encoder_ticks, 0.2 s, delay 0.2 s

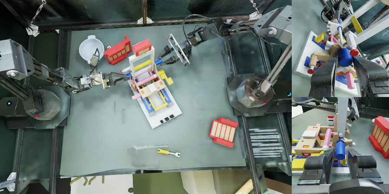R joints -48 17 35 92 62 39, 155 -56 108, -38 86 -35, 91 41 2, 18. L joints 17 11 68 5 -72 -57, 90 89 109, 20 -97 -13, -52 -21 82, 26. Camera -204 20 861, 26 -1 -97, -6 -100 -1
1504,2247,2448,3096,2748,2491,18,2242,2178,2821,2110,1223,1404,26

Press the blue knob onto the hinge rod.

1514,2250,2440,3100,2743,2494,0,2238,2175,2832,2099,1210,1405,0
